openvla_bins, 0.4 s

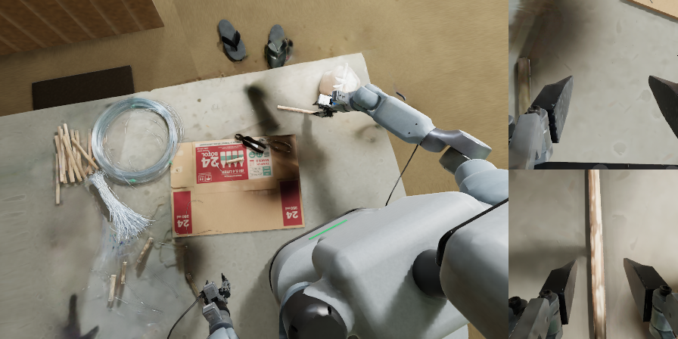R 273 -277 1265, -47 -6 88, 17 -99 2, 41. L -153 424 1070, -22 -31 93, 89 -45 6, 61. Camera 1262, 0 -16 -99

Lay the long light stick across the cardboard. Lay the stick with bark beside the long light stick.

128 128 128 128 128 128 102 98 211 139 106 139 117 116
